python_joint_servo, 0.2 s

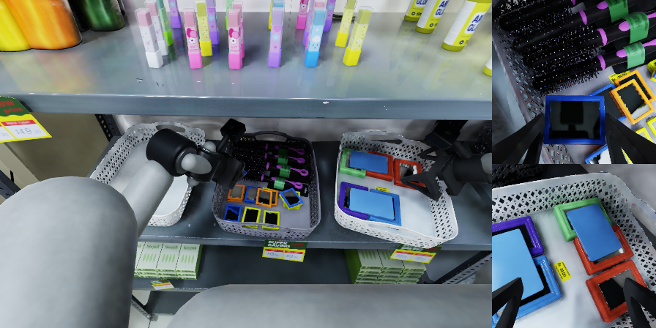R joints 37 58 53 -139 24 36 -54, 457 -338 129, 64 38 -67, 68 -69 26, 86. L joints 1 36 -13 -142 31 77 -3, 485 97 91, 52 -37 -77, -59 -81 -1, 51. Torso joints 709. Base. Camera 64 62 547, 70 0 -72, 0 -100 0
right.servo_j([0.644, 1.008, 0.917, -2.426, 0.425, 0.621, -0.939])
right.gripper.move(0.086)
left.servo_j([0.014, 0.623, -0.221, -2.479, 0.538, 1.346, -0.056])
left.gripper.move(0.051)
torso.move(0.709)
base.move(0.000, 0.000, 0.000)

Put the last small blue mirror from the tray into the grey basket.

right.gripper.move(0.087)
left.servo_j([0.018, 0.516, -0.369, -2.460, 0.489, 1.376, 0.048])
left.gripper.move(0.034)
base.move(0.000, 0.000, 0.001)
